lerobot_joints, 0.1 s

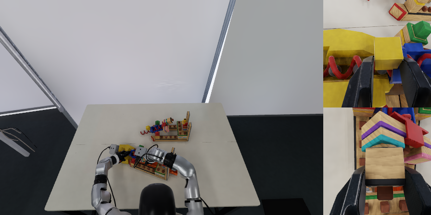R joints -112 -21 74 26 76 73 15, 332 58 141, 28 30 -91, 92 -34 17, 31. L joints -52 51 -22 42 -58 38 -39, 413 191 82, 66 -59 -46, -40 -80 44, 24. Camera -64 -9 1015, 67 -3 -74, -4 -100 0
{"right_j1.pos": -111.5, "right_j2.pos": -21.0, "right_j3.pos": 73.8, "right_j4.pos": 26.3, "right_j5.pos": 75.8, "right_j6.pos": 72.7, "right_j7.pos": 15.2, "right_grip.pos": 38, "left_j1.pos": -52.3, "left_j2.pos": 51.3, "left_j3.pos": -21.8, "left_j4.pos": 41.6, "left_j5.pos": -58.4, "left_j6.pos": 38.4, "left_j7.pos": -39.3, "left_grip.pos": 30}

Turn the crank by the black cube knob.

{"right_j1.pos": -113.7, "right_j2.pos": -21.4, "right_j3.pos": 79.1, "right_j4.pos": 32.0, "right_j5.pos": 68.2, "right_j6.pos": 67.1, "right_j7.pos": 25.4, "right_grip.pos": 23, "left_j1.pos": -52.2, "left_j2.pos": 50.9, "left_j3.pos": -22.6, "left_j4.pos": 41.9, "left_j5.pos": -58.1, "left_j6.pos": 38.7, "left_j7.pos": -40.0, "left_grip.pos": 11}
